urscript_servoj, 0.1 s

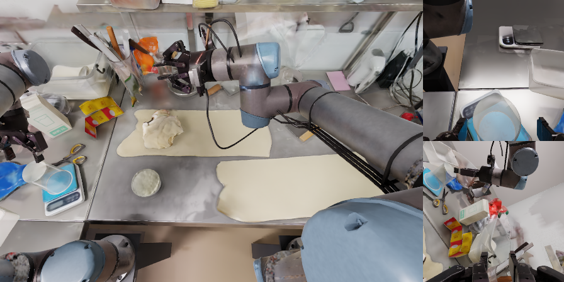R joints 101 -80 112 -176 -31 83, 492 139 388, 24 92 -31, 47 17 86, 30. L joints 103 -86 104 -73 -78 13, 283 590 211, -59 8 -80, 7 100 4, 87. Camera 63 -15 781, 46 1 -89, 1 -100 -1
servoj([1.7697, -1.3987, 1.9594, -3.0648, -0.5408, 1.4448]) # right
rq_move(168) # right
servoj([1.7969, -1.5011, 1.8204, -1.2801, -1.3580, 0.2322]) # left
rq_move(1) # left

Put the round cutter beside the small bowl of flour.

rq_move(167) # right
servoj([1.8099, -1.5000, 1.7712, -1.2346, -1.3504, 0.2427]) # left
rq_move(0) # left
